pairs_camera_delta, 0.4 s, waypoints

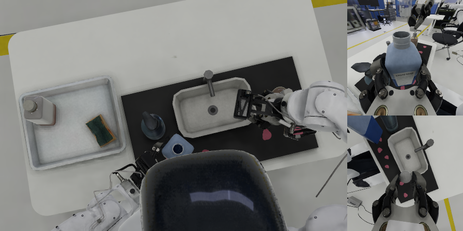R 200 -15 1147, -54 2 84, 18 -97 14, 32. L 13 94 1155, 74 -65 17, 67 73 -11, 74. Camera 1348, 0 -15 -99

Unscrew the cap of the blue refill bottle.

R: position x=+10 y=+37 z=+45 rotation rx=-0.6 ry=+1.2 rz=+6.4 grip=-32 | L: position x=-20 y=+20 z=+32 rotation rx=-0.4 ry=-1.1 rz=-8.5 grip=-40
